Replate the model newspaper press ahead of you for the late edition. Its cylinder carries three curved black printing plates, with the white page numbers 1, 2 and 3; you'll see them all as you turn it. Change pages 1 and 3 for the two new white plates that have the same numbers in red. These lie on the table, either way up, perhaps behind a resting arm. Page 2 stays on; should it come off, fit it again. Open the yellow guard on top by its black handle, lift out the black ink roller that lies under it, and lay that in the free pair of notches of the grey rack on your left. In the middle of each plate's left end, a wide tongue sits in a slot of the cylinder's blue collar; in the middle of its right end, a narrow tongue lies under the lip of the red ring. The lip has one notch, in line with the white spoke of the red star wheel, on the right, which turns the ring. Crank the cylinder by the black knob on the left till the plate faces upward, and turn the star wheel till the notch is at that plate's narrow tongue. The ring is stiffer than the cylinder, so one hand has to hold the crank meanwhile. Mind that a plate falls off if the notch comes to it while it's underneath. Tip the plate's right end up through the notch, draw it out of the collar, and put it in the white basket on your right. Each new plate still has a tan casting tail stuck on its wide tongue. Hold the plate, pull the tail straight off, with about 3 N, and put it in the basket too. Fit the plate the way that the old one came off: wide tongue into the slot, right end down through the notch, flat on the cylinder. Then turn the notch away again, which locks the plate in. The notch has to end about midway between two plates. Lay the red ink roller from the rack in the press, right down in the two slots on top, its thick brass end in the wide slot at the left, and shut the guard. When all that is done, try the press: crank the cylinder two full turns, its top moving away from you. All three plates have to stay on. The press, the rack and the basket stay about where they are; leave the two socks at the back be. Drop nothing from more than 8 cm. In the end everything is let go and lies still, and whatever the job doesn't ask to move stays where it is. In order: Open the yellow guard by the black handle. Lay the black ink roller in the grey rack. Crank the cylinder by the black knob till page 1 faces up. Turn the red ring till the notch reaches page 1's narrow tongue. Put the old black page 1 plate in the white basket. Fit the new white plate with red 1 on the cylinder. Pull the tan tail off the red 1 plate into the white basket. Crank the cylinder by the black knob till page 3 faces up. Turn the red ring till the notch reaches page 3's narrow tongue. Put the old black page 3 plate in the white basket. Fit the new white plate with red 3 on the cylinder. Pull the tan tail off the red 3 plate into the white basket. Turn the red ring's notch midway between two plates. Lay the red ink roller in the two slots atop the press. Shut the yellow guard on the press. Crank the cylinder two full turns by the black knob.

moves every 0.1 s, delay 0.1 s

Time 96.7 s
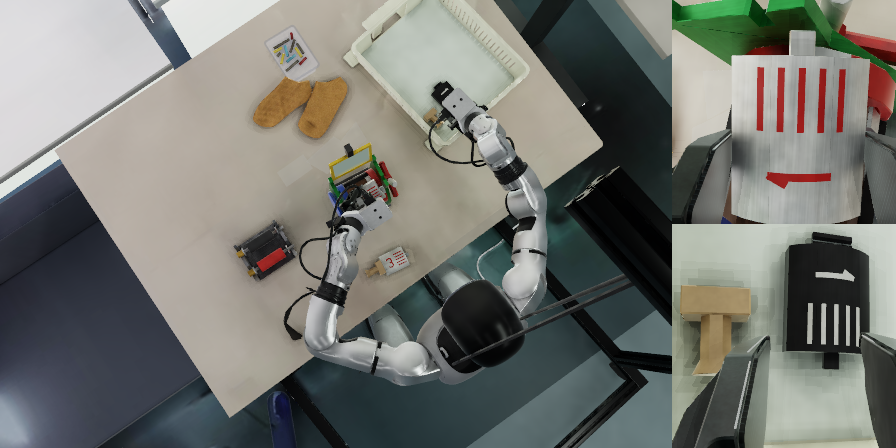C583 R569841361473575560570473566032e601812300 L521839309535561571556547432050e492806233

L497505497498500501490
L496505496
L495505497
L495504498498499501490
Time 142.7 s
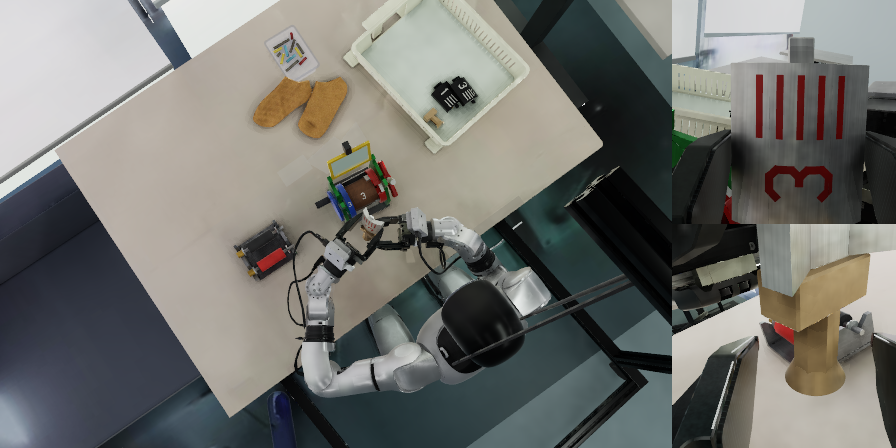C583 R518831285400495497496525597033e593852261 L522816291563481575574486434050e493821211

R498499500501500500481
R499498500501500500492
R499498500501500500492
R499498500501500500492
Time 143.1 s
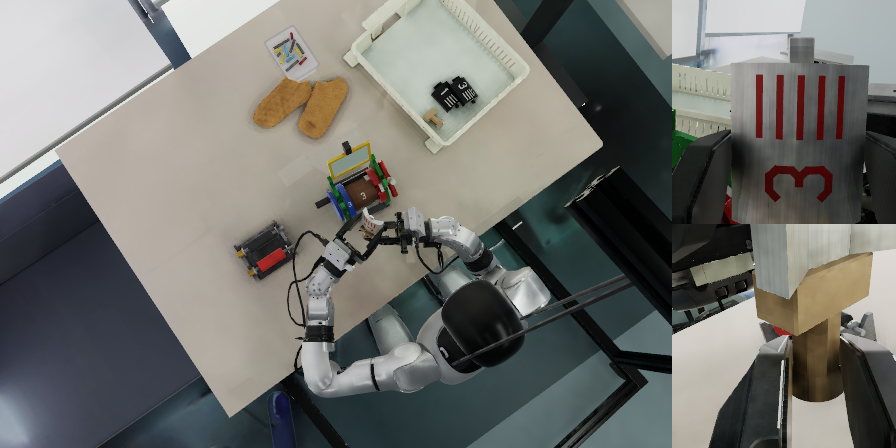C583 R517832285400495496495525597016e593852261 L522816291563481575574486434050e493821211

R499505498
R499511497
R499516495
R499517494
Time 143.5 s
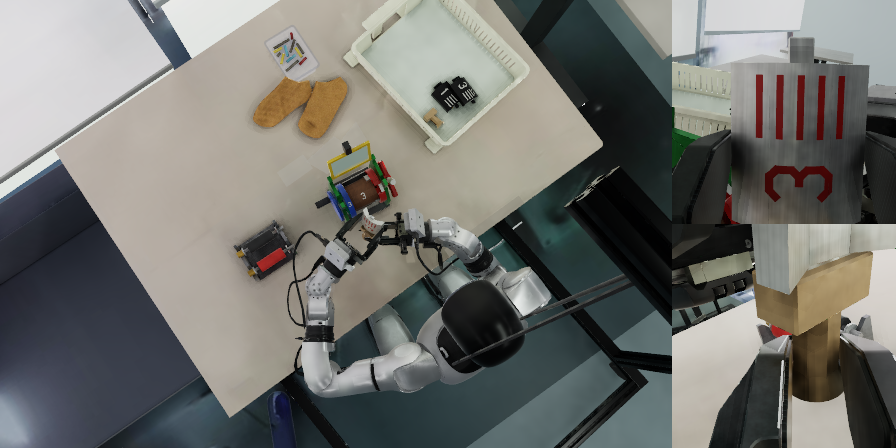C583 R517833285400494497496524597016e593852260 L522816291563481575574487434050e493821211

R500511496
R500505498
R500505498
R500506498
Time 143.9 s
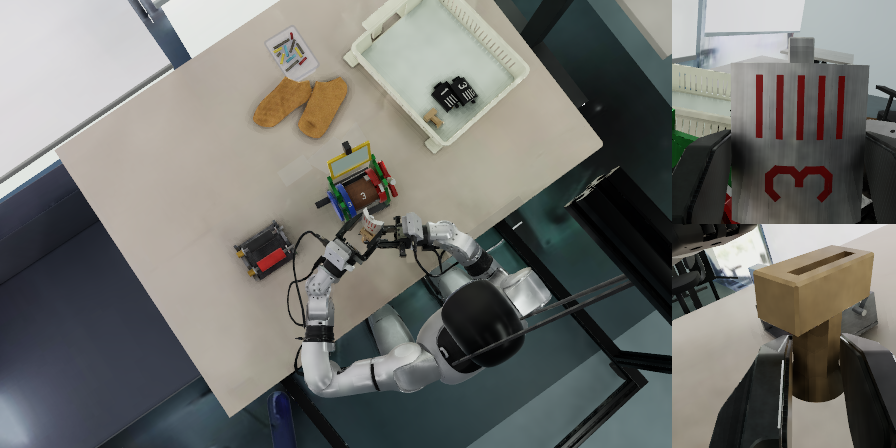C583 R517838284400495497496524597016e595853258 L522816291563481575574487434050e493821211

R500507497
R500507497
R499505498
R499503499
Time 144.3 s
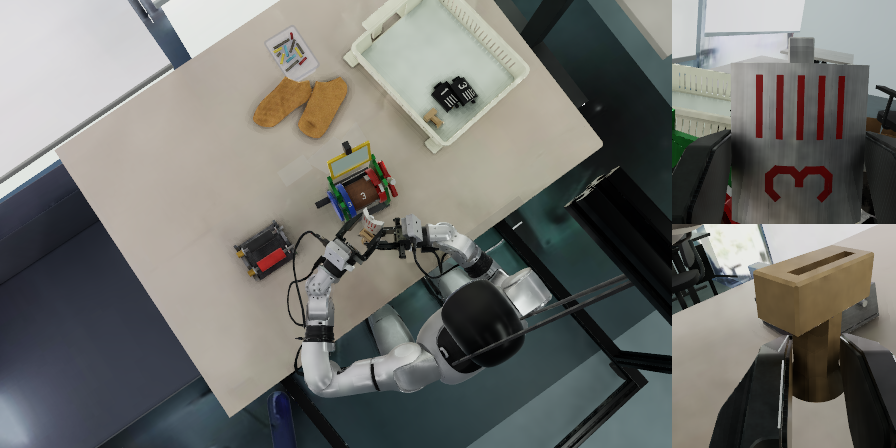C583 R517841283400496497496524597016e596853257 L522816291563481575574487434050e493821211

R500500499
hold
hold
hold
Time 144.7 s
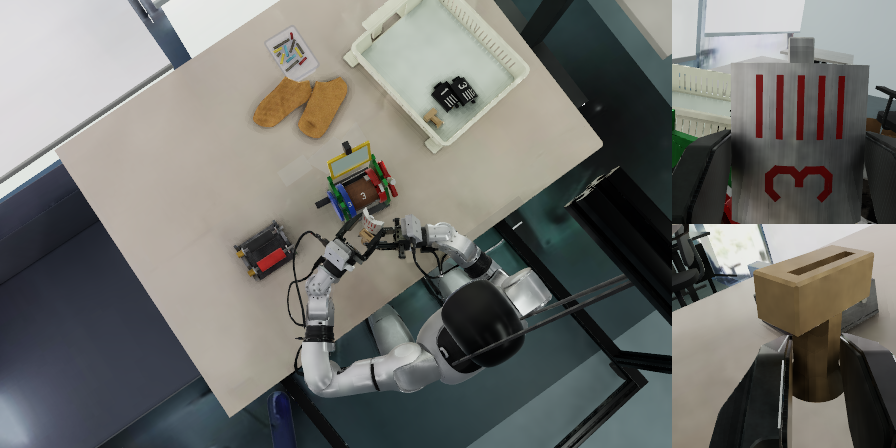C583 R517841283400496497496524597016e596853257 L522816291563481575574487434050e493821211

hold
hold
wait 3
R517498510500503498490 L500504505497502509490
R534496520499506495490 L500509511494503519490
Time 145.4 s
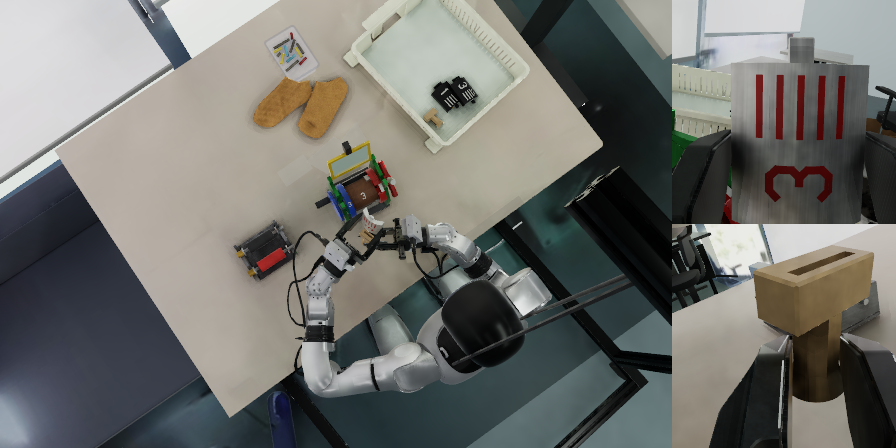C583 R518841283400496496496524597016e596853257 L522816291564481575574487434050e493820212

R539489536499511491490 L499516514491503527490
R535484547499515488490 L497521514490502529490
R532482554499518485490 L496521513490502529490
R534484556498519484490 L496521514490502529490
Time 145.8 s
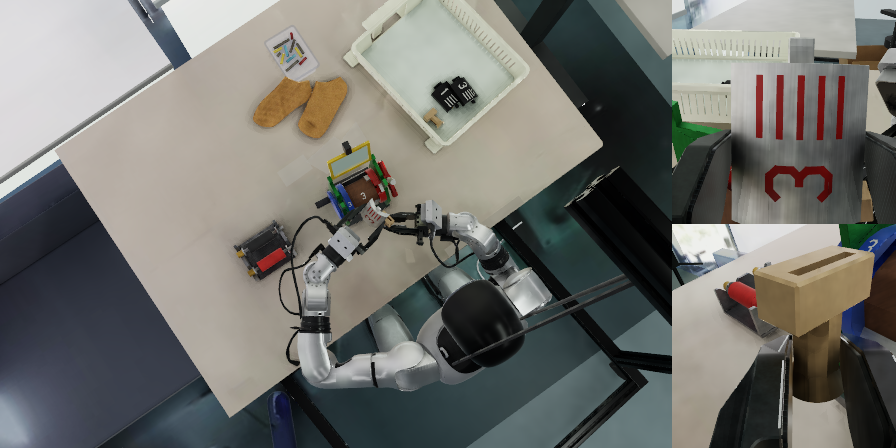C583 R529836295401506509510523597016e600851262 L523818296570506571571505430050e491815218

R535487556497519484490 L496520514489502528490
R535489557496520483490 L495520514489502528490
R535491558496520483490 L494520513490502528490
R535493559496521484490 L493520513490501529490
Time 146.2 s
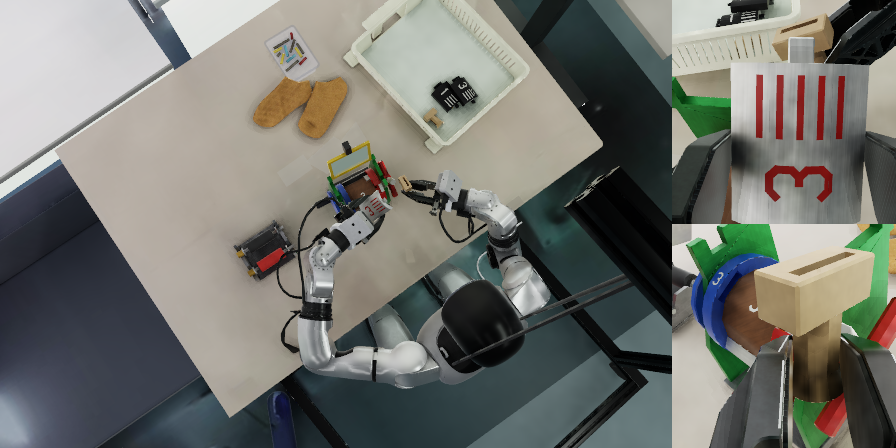C583 R540830313408525529534519592016e599845278 L525823300567536565562521424050e491809225

R535496560496522484490 L492519512491501529490
R533496561498523485490 L491518512491501529490
R531497560498523486490 L491521511492500524490
R529499560499523486490 L490523511494499519490
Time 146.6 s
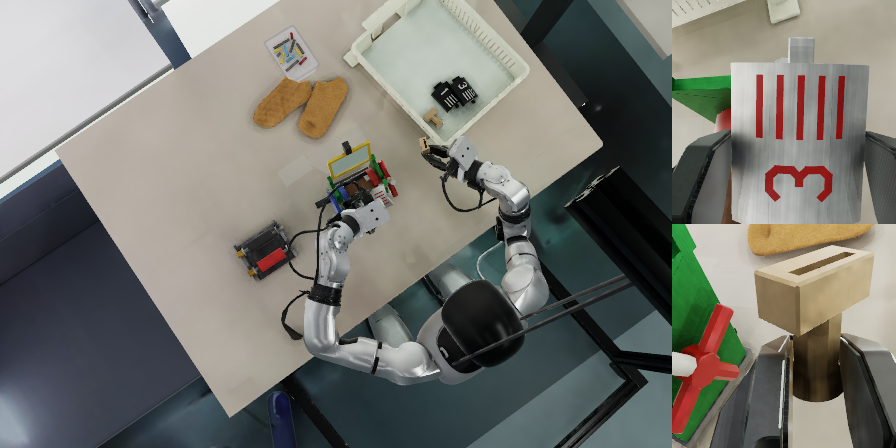C583 R551827333424543550559510580016e601834290 L525829304554562557548533419050e493804233

R531500563500524485490 L490520508496498513490
R533500565501525484490 L491513507498499510490
R533500564501525484490 L493506505500499506490
R534501564502525484490 L494502504501499504490
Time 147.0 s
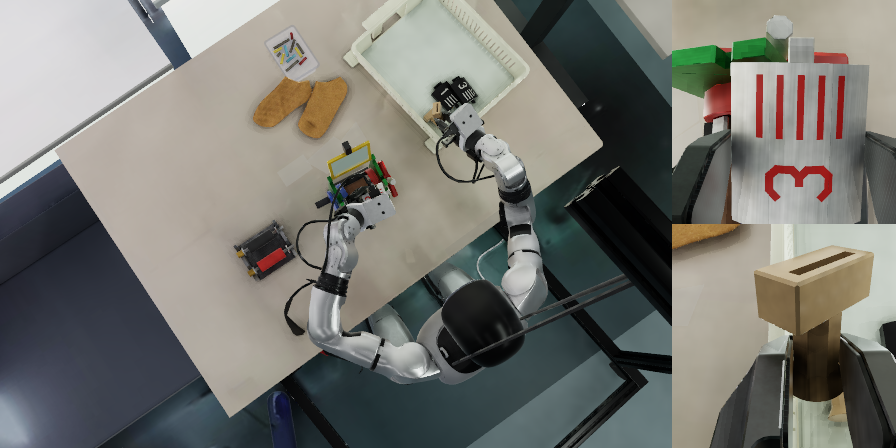C583 R559827353448555566577498563016e600823297 L524835306545572553543535416050e494803238

R533507558502524485490 L495499503501498503490
R533513552502522486490 L495499503
R524525533501515491490 L495499503
R517534517501508495490 L495498503
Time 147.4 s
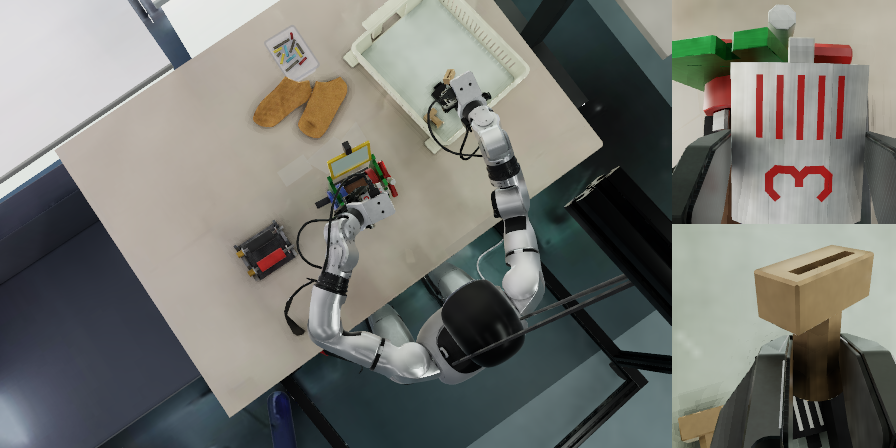C583 R567831372475561575589483543016e594813300 L523836306544573553543535417050e495803238

R509527508502503499490 L495498503
R506513507503502501490 L495498503
R504500506503502501490 L496498503
R504495505503502501490 L496498503
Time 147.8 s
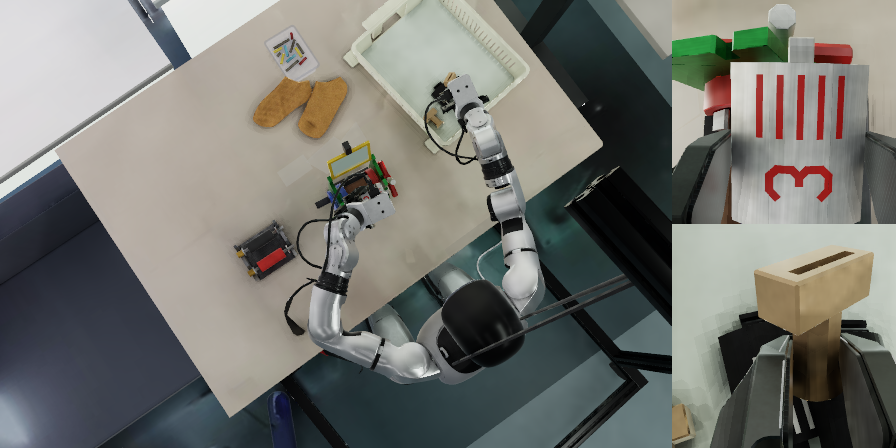C583 R570843374479562576589481540016e593817299 L523836306543573553543535417050e495803238

R504492504502502501490 L495498503
R504492504502502501490 L496498503
R504491504 L496498503
R503491504 L496498503
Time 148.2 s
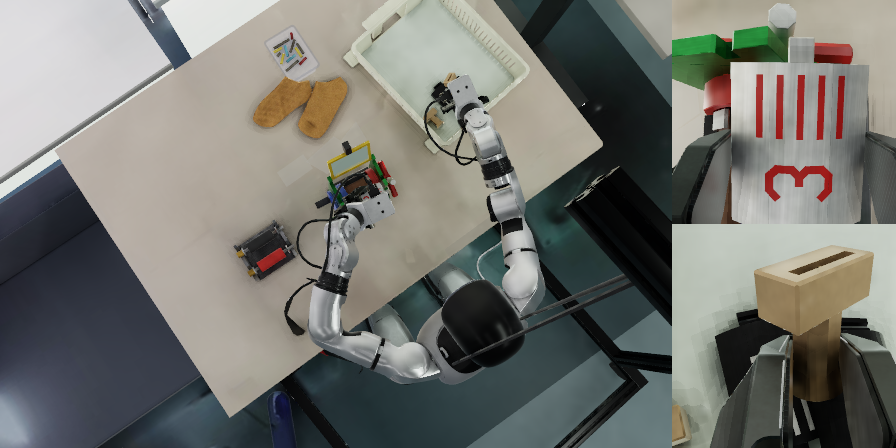C583 R570843374480562576590480540016e593817299 L523836306543573553543535417050e495803238

R504491504 L496498503
R504491504 L496498503
R504491504 L496498503
R503491504502502501490 L497499502
R504491504502502501490
R503493503
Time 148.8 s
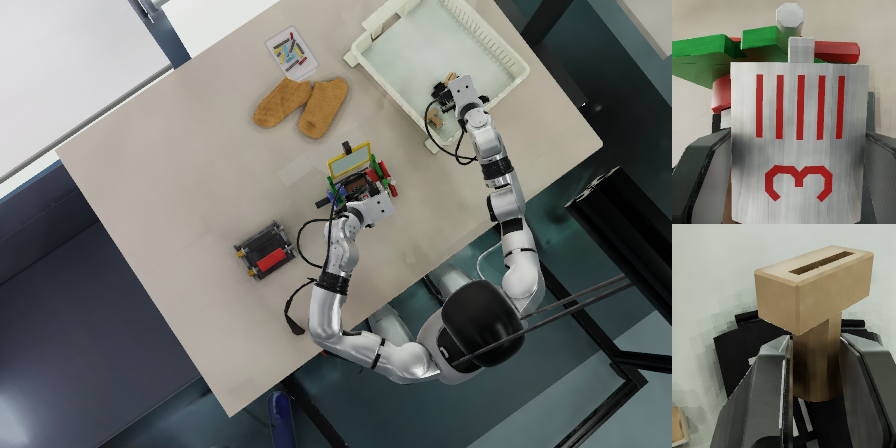C583 R570843374480562576590480539016e593817299 L523835307542573554543536417050e495803238

R502493503
R502493503
R502493503
R502493503
R502493503
R502493503
R502493503
R502495502
R502495502
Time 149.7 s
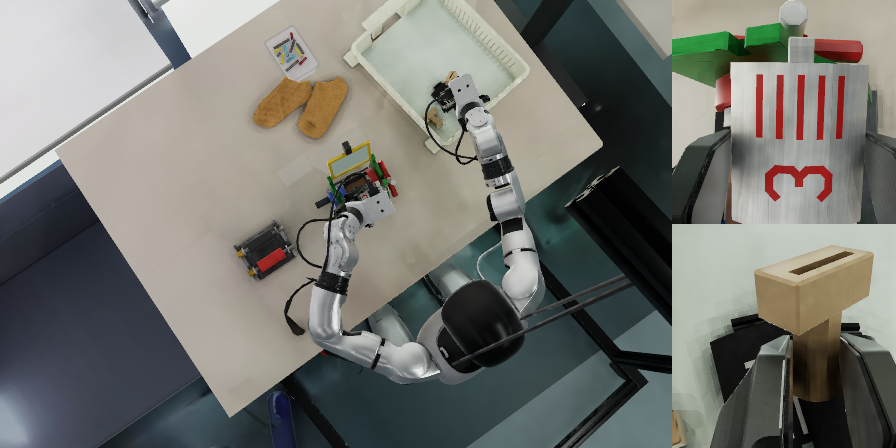C583 R570842374480561577590480539015e592817299 L523835307542573554543537417050e495803238

R502495502
R502495502
R502495502
R502495502
R502496502501501500518 L499502501503496498490
R501497501501501500518 L497504503507492497490
R501497501501500500512 L496505504507489495490
R500497501 L497504506506489493490
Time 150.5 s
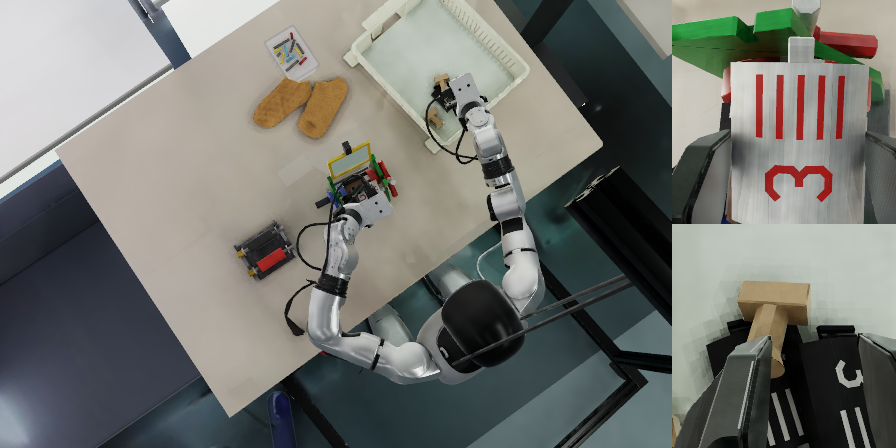C583 R571842375481561577590480538031e593816299 L521837308539570560548540422050e494804237

L497505505503492495490
L497506504502496497490
L498505502
L499505501
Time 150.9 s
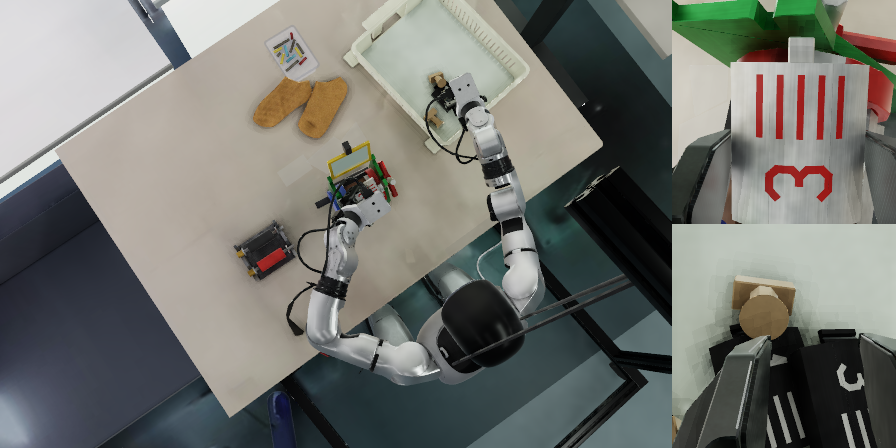C583 R570841375480560577590480539031e593816299 L521839310538566565556540427050e494807236

L497503499
L495504498499499500490
L494504498
L492505497498498501490
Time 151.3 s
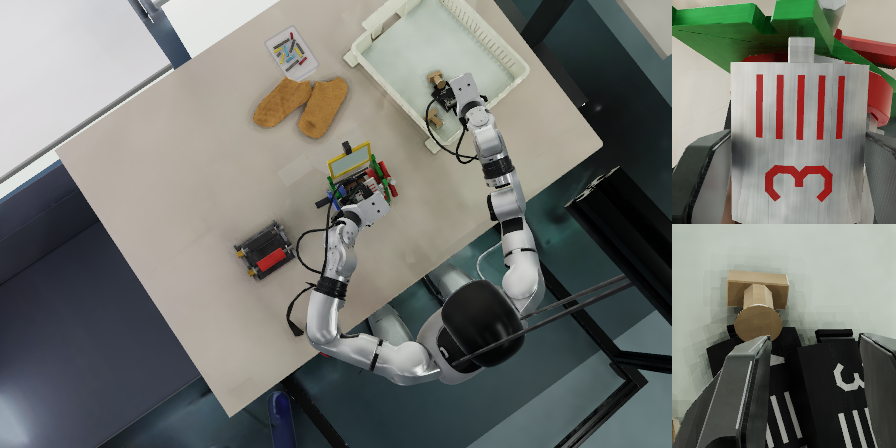C583 R571841375480560577590480538031e593816299 L521839310539565566555540427050e494807236

L491504498498498501490
L490504498498497502490
L490504499497497502490
L491504500497498502490
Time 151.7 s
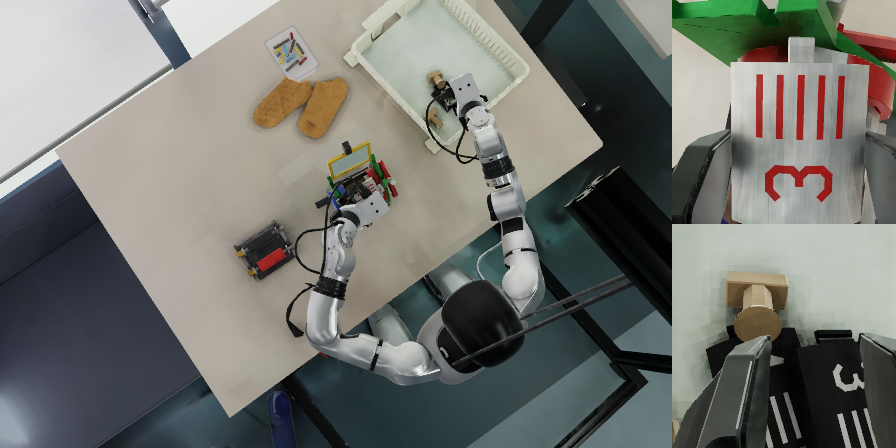C583 R571841375480560577590480538031e593816299 L520839310538566565555540427050e494807236

L491504500497500503490
L494504500497501504490
L493505498497502506490
L492506497496503506490
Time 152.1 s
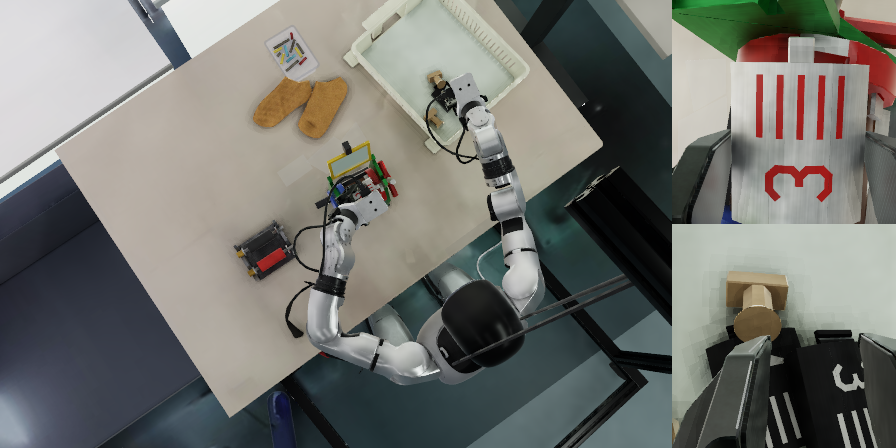C583 R571841375480560577590480538031e593816299 L519839310538569562552540424050e494806237

L492507496496504507490
L492507495496505507490
L495506496497503506490
L496505496497501505490
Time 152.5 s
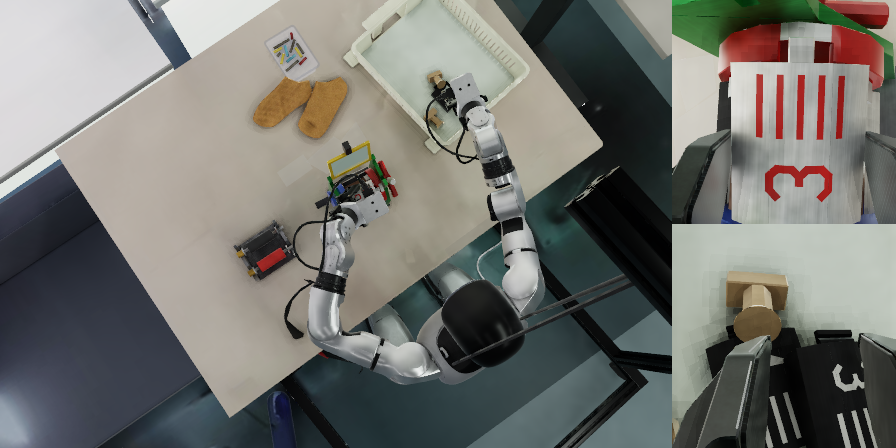C583 R571841375480560577590480538031e593816299 L519840308538573557543541419050e494805238

L496504497498499503490
L496504498498499502490
L495503498
L495503498
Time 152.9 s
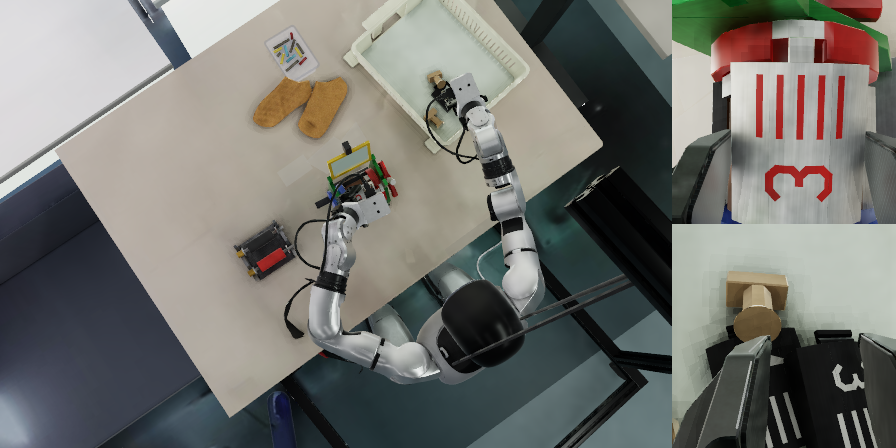C583 R571841375480560577590480538031e593816299 L519841308536575555540541418050e495804238

L495503498
L495503498
L495503498
L495503498
L495503498
L495503498
L496502499
L497502499
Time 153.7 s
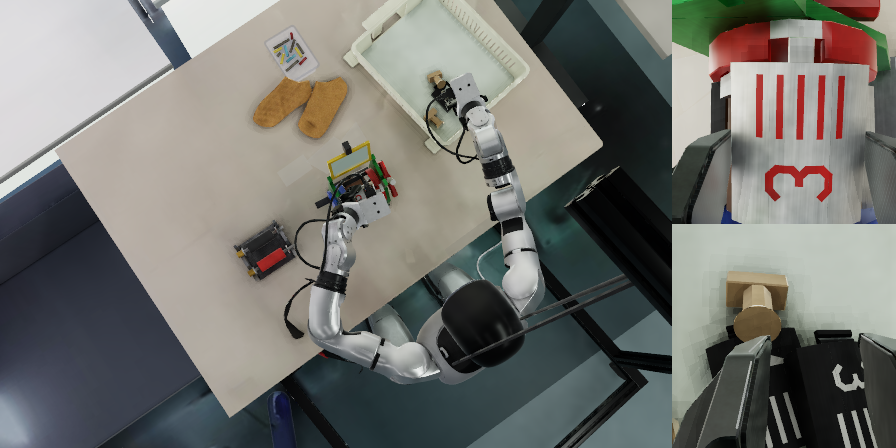C583 R571841375480560577590480538031e593816299 L519841308536575555540541418050e495804238

L496503499497497503490
L496505499496495507490
L496506500494494510490
L497506500494493511490
L498505501494493510490
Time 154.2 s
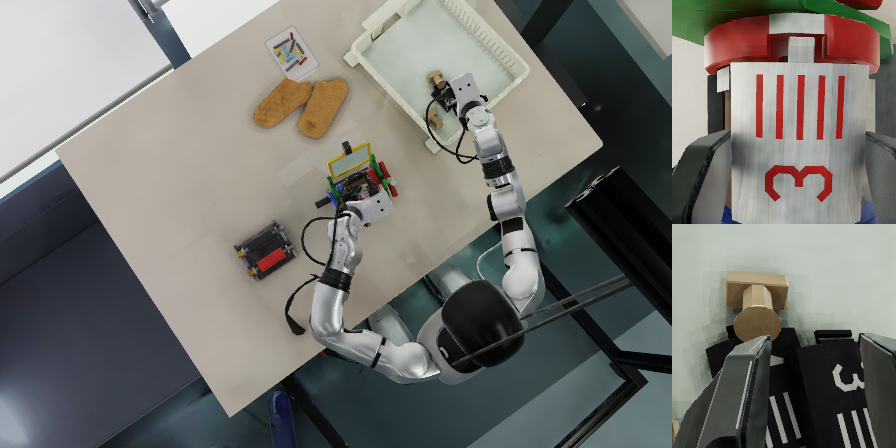C583 R571841375480560577590480538031e593816299 L519842308528580553540541418050e496803240

L499505501494493510490
L499504500496496507490
L500503500498498503490
L501502500
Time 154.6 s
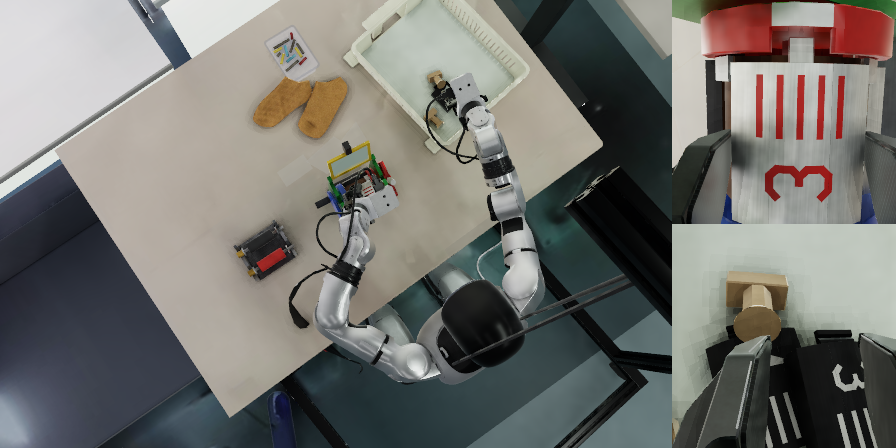C583 R571841375480560577590480538031e593816299 L518843308516585550541541418050e498800244

L501502500
L501502500
L501502500
L501502500
L501502500
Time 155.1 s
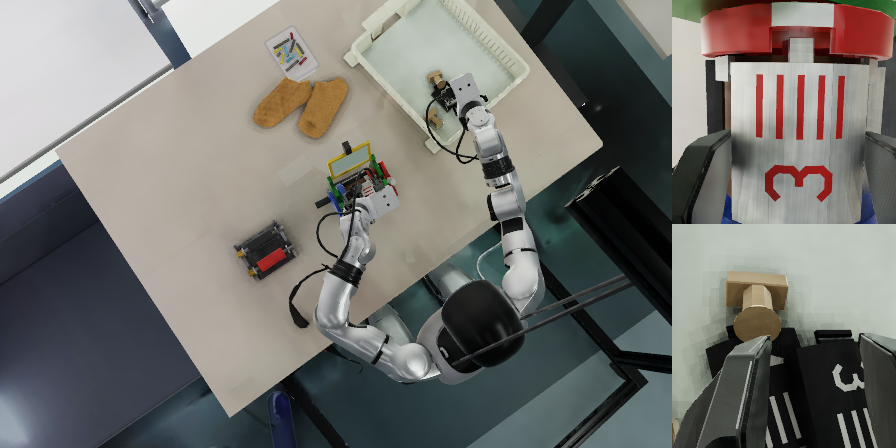C583 R571841375480560577590480538031e593816299 L518843308516585550541541419050e498800244

L501502500
L501502500
L501502500500501500519
L501502500500501500519
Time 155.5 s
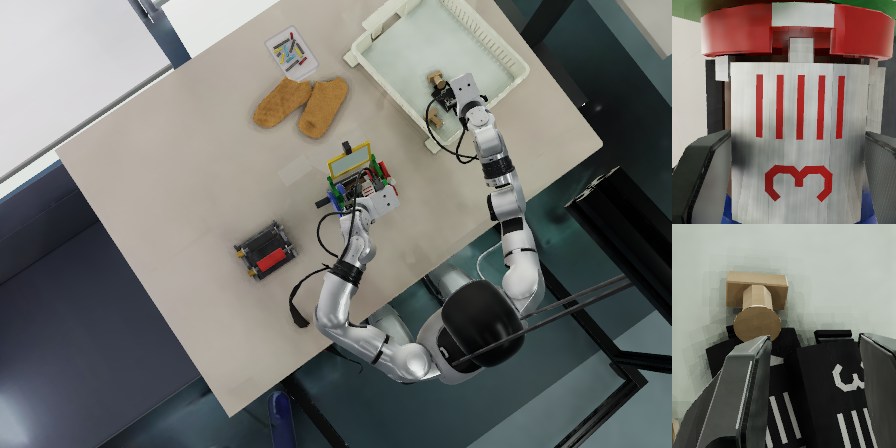C583 R571841375480560577590480538031e593816299 L517843308515585550542540419052e498800244

L502500500500501500512
L503497502
L504497502
L504496502
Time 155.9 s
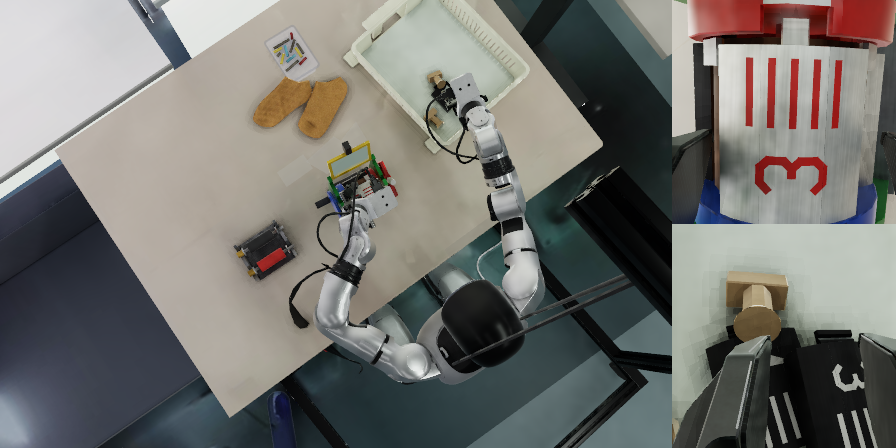C583 R571841375480560577590480538031e593816299 L517844308514586549543539419067e498800244

L504496502
R501478496 L502484495
R502455492 L500472488
R498453483500495499500 L492466483506504500500
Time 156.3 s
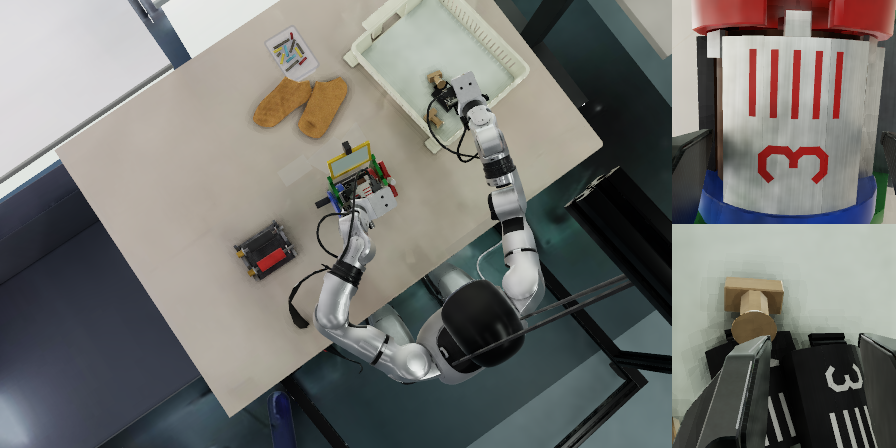C583 R571836375481560578590480538031e593815300 L515842307512586549543540419067e497799242

R492468476499489498500 L485467482510506501500
R485487469500480496500 L475471483514509503500
R481499465501474495500 L471475484517512504500
R477505462502471494500 L473489490520513505495
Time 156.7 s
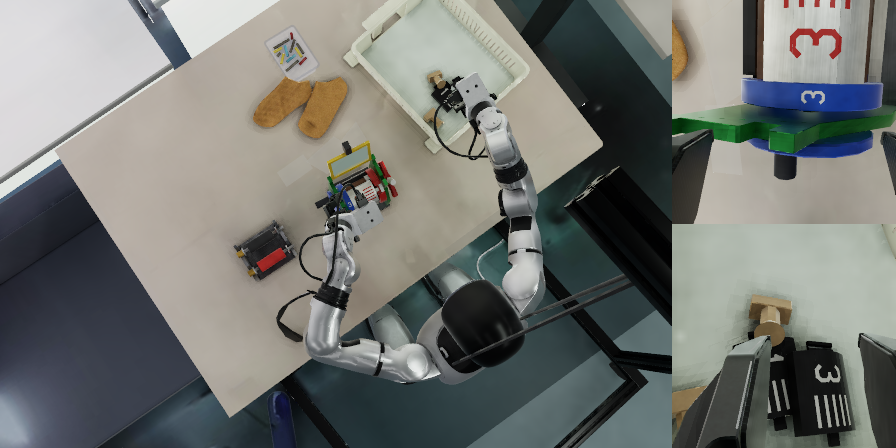C583 R570825367472559575583476550031e599812300 L505833300512581557540549423067e493796230

R474503461502470495500 L478500495523513505495
R475504460502469496500 L485516502525511504488
R476504461503469496500 L487525506527510503490
R477504461503470496500 L493528508525509502486
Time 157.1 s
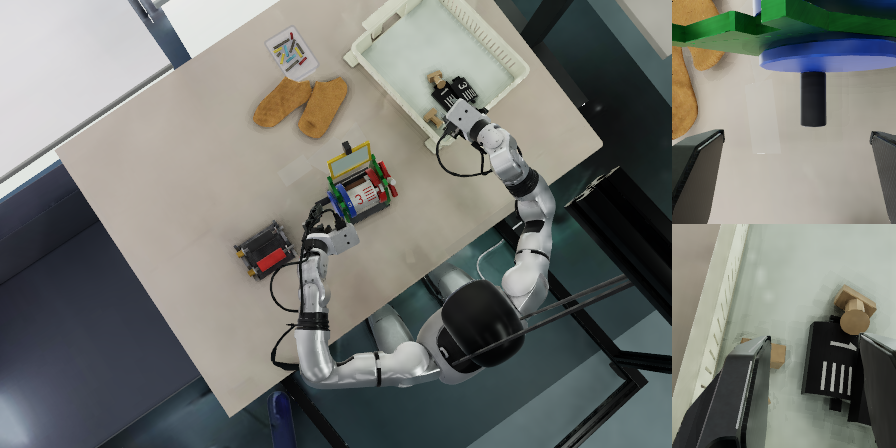C583 R562826354450560562557469576031e608815298 L495839297515566574530568433056e490802218

R477503461503470496500 L493528507522508502490
R479504462502470496500 L497519506517506501495
R480504463502471496500 L497513504513505501500
R480505463502471496505 L499503502508503500500
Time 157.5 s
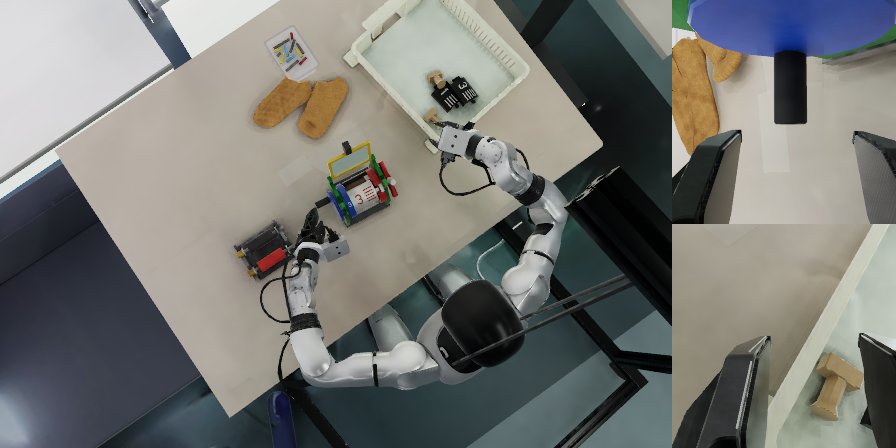C583 R554828340434562543524463590031e614814296 L491850299519548586524582448044e490811218

R481505463503471496505 L502498501504502499500
R482505464503471495500 L503495501
R484505465503472495500 L503496501
R486504469503475496500 L503496501
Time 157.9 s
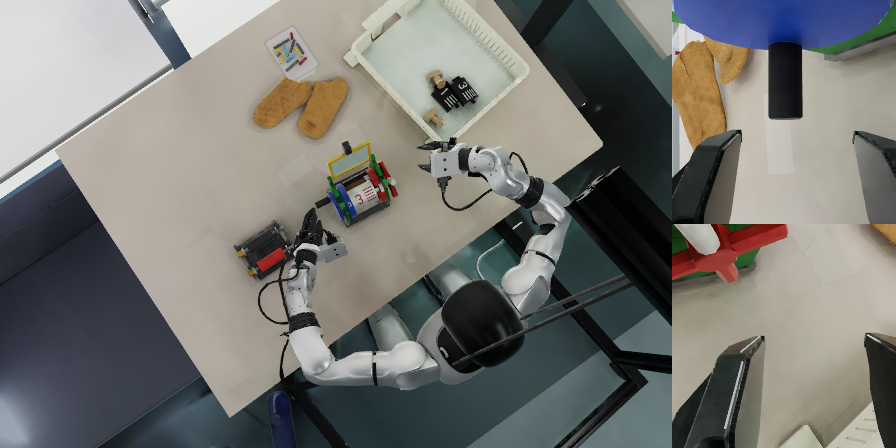C583 R547830326427565519487460591036e615814295 L491852299519545587523584451044e491813219

R487503473502478497500 L504496501
R490502481501484498500 L504496501
R493501488501489499500 L503496501
R498501496500496500500 L503496501
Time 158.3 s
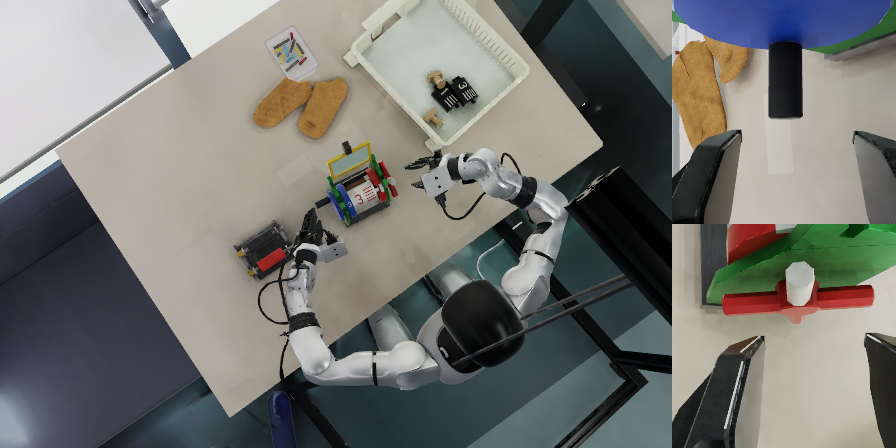C583 R542831316427569501462458582036e613813296 L491852299519545587523584451044e491813219

L504496501
R500498502 L504495501
R500498502 L504496501
R500498502 L504496501
R500498503 L504496501
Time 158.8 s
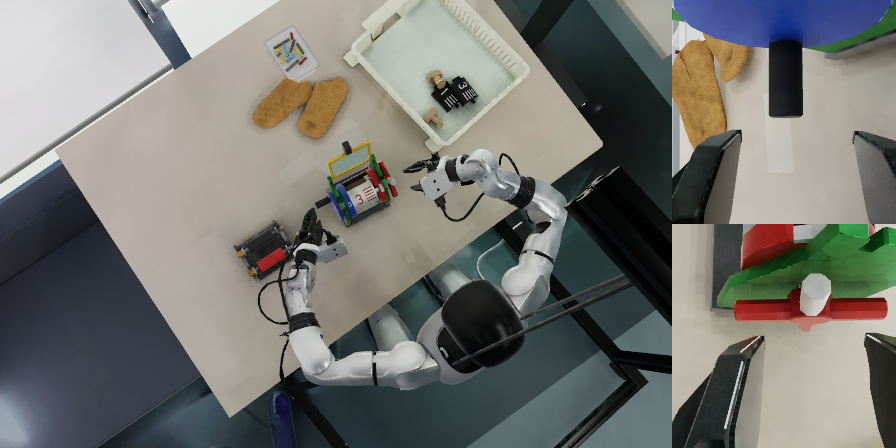C583 R542831315428569499459458581036e612814296 L490852299519545587523584451044e491813219

R500498503 L504495501
R500498503 L503496501
R500498503 L503496501
R500498503 L503496501
R500497503 L504496501
R500498503 L503496501
R501498504 L503496501
R501497503 L503496501
R501498503 L503496501
R500498503 L503496501
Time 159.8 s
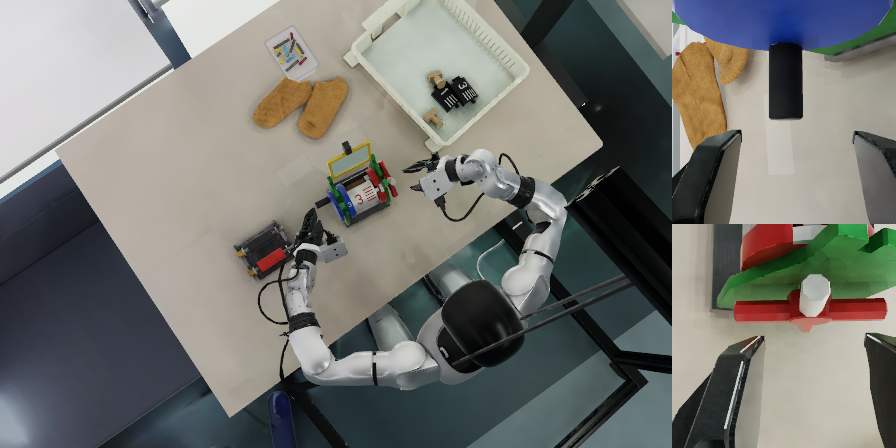C583 R541831315428569499459458581036e612814297 L491852299520545587522584451044e491813220

R500498503 L502496501
R501498503 L501496501
R501498503 L501496501
R501498502 L502496501
R501498503 L502496501
R501498503 L502496501
R501498502 L502496501
R501498502 L502496501
R501498503 L501496501
R494505503 L504501510500500499494
R488511503500502500500 L507506519499501498494
R483516503 L507509525499501498490
R484517504 L505511525498500499493
R484518505499502499496 L502506515
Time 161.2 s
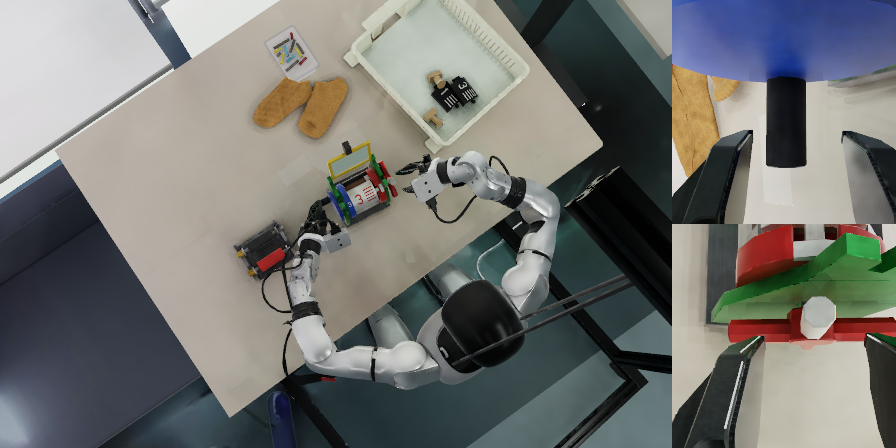C583 R537835315428569499459459581036e608816297 L494855306521546586524583450034e492816225

R484517505 L499501506
R490511504500502500473 L500497501501500500479
R496505504501502500474 L503496501501501499479
R500500503500502500488 L504497501500502499489
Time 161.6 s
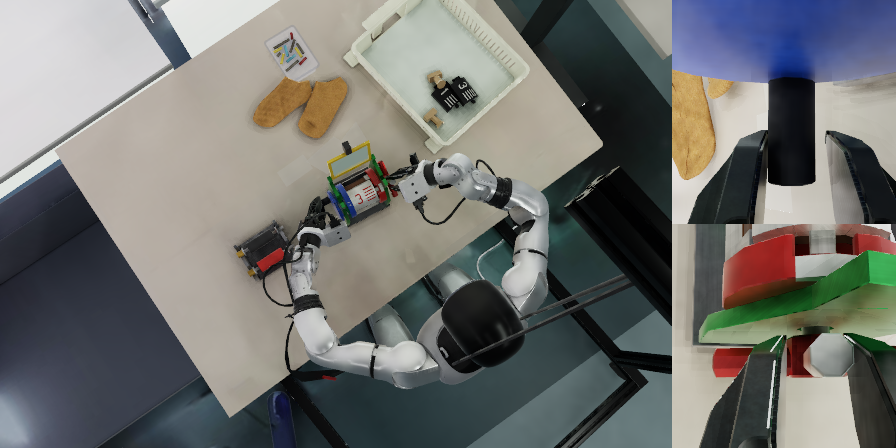C583 R532840315429570499459459582016e604819298 L493856309519546587524583450019e493817228

R501501502499501500495 L505499499499502499495
R501500502499501500495 L504499499500502499495
R500500501499501500495 L504499500500502499495
R501501500506501504490 L505501499500502499505
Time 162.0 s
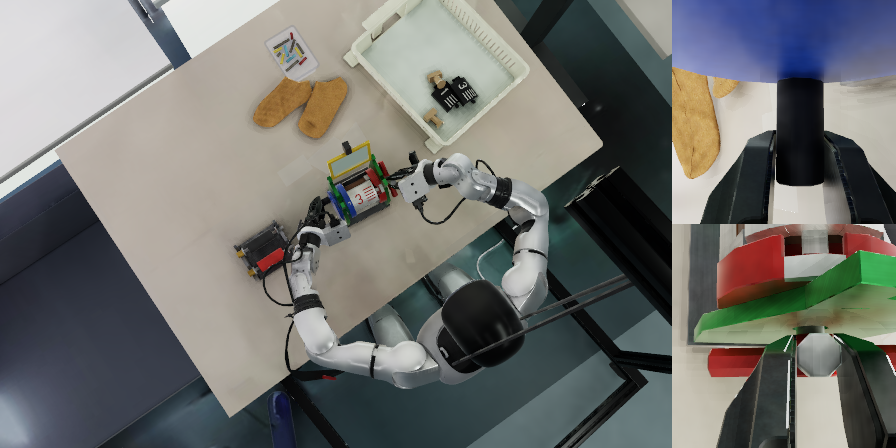C583 R532840316429570500459459581013e604819298 L493856309519546587524583450016e493817228

R502502499513501508490 L505503498
R503502498518501510490 L505504497
R503502498519501511490 L506506497
R503503498519501511490 L506507496498502499500
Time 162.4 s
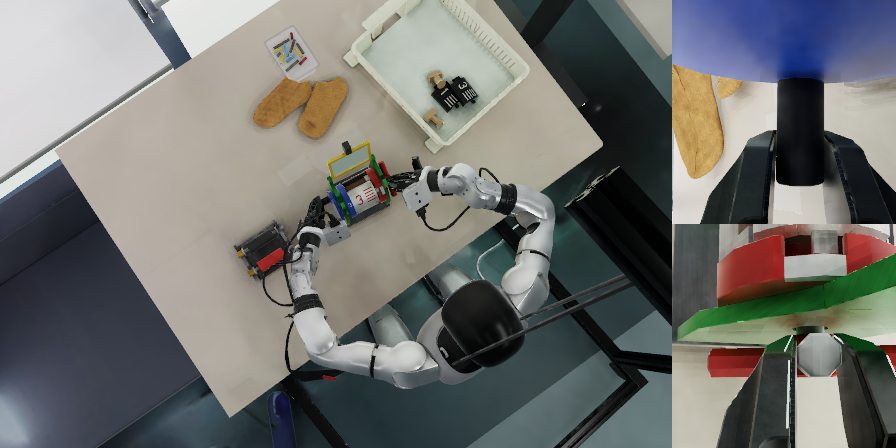C583 R532841315423563510463443573013e609821295 L493855309519545587524584452016e493817228

R503503499519501511490 L506507496498502499500
R503503499519501510490 L506506496498502498500
R503503499519501510490 L506506496498502498500
R503504500520501510490 L506506496497502498500
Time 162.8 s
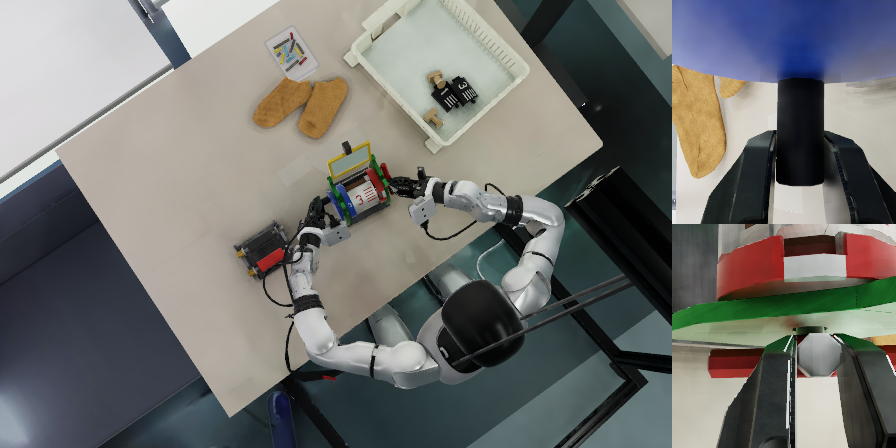C583 R533843313416548524472423557013e614825291 L493855309519544588524585453016e493817228

R503504500520501510490 L506506496497502499500
R504504501520501510490 L505507496497502499500
R504504501520501510490 L505506496497502499500
R504504502520501511490 L506506496498502498500
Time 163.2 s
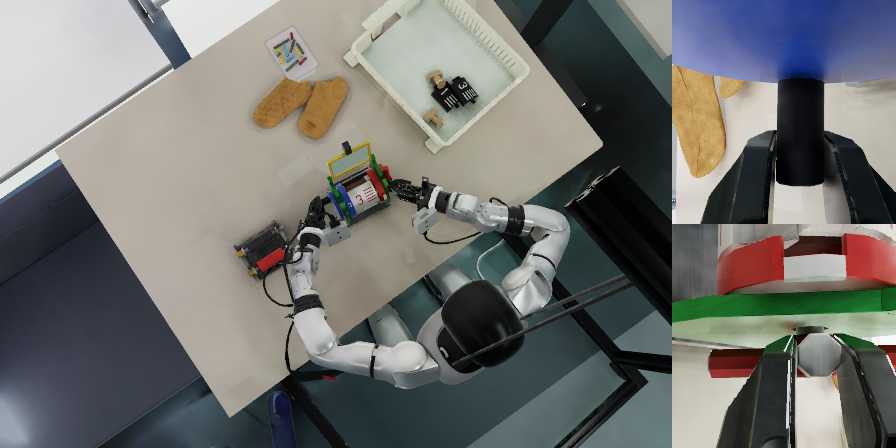C583 R534844312411531533482409537013e618829287 L493855309519544588524585453016e493817228

R504505502521502511490 L505506496498502498500
R504505502521502511490 L505506496498502498500
R503505502521502511490 L505506496497502498500
R503503503514501507490 L505506496497502499500
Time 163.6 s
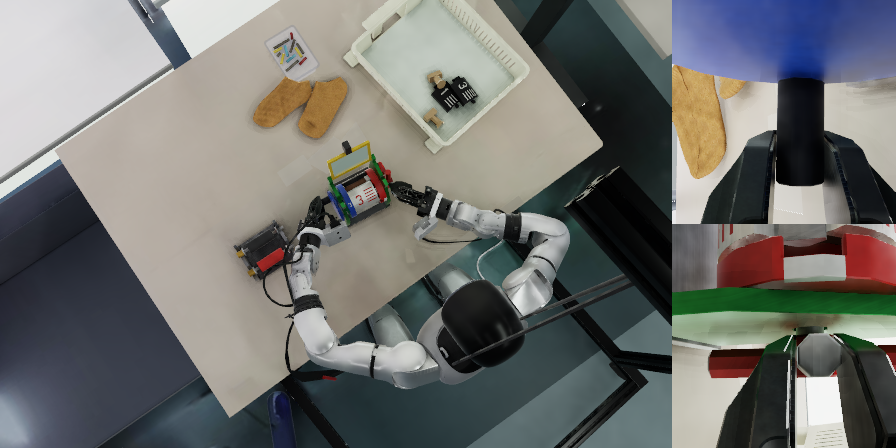C583 R534847312408510538494401513013e619832284 L493855309519544588524585453016e493817228

R503501503507501503490 L505507496497502499500
R503500503 L505503498497502499500
R503499503 L504499499497502498500
R503499503500502500522 L505500499497502499500
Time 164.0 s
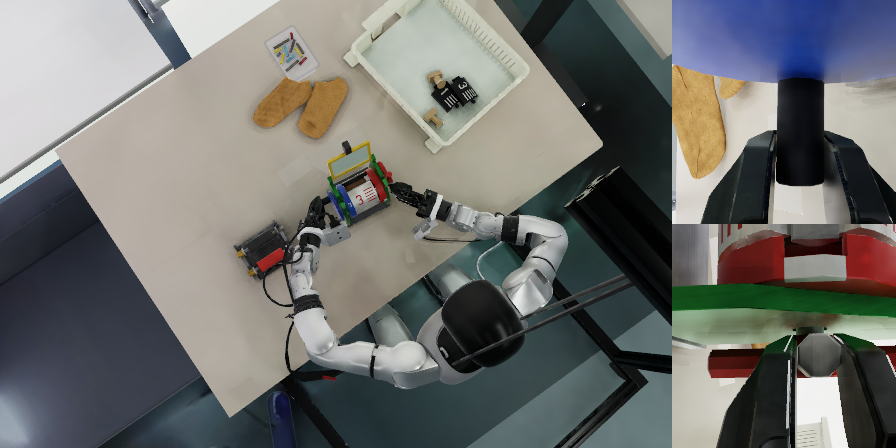C583 R534847312408504538498400505013e618834283 L493855309519544588524584452016e493817228

R503499503500502501522 L505500499
R503500502500501501515 L504499499
R502500501 L504499500
R502501501 L504499500
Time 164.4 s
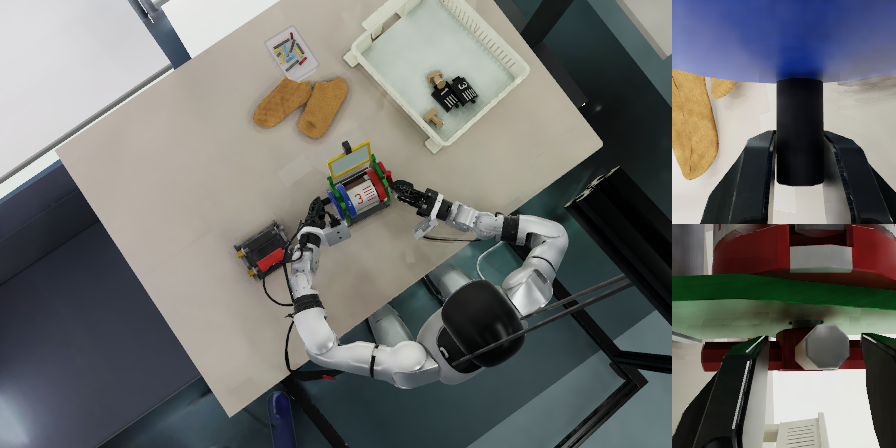C583 R534847312408503539498400504033e618834283 L493856309519547586524583450016e493817228

R502501502 L504499500
R502500502 L504499500
R511500498 L504499500
R520499494 L504498500
R524498491499501501507 L503498500501501499514
